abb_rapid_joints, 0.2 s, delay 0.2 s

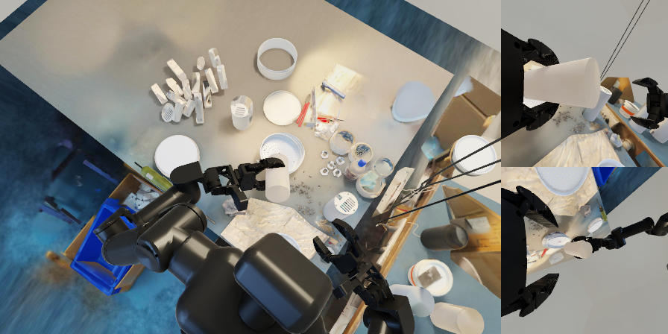R joints 15 -31 6 -98 25 -58 31, 295 -54 232, 29 95 -12, 56 -6 83, 105. L joints 29 32 2 -111 -39 -27 -15, 374 161 189, 72 -63 -28, -50 -19 -85, 79. Camera 60 57 1280, 23 18 -96, 60 -80 0
T_ROB_R: MoveAbsJ [15.3,-31.1,6.5,-97.7,25.5,-57.7,31.4], vmax, fine, tool0;
T_ROB_R: g_MoveTo 105.2;
T_ROB_L: MoveAbsJ [29.2,31.7,2.4,-111.0,-39.0,-27.4,-15.0], vmax, fine, tool0;
T_ROB_L: g_MoveTo 78.9;

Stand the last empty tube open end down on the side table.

T_ROB_R: MoveAbsJ [7.9,-28.7,11.2,-97.7,31.0,-58.7,33.5], vmax, fine, tool0;
T_ROB_L: MoveAbsJ [26.2,31.1,-1.9,-114.2,-46.1,-25.9,-16.4], vmax, fine, tool0;
T_ROB_L: g_MoveTo 61.5;
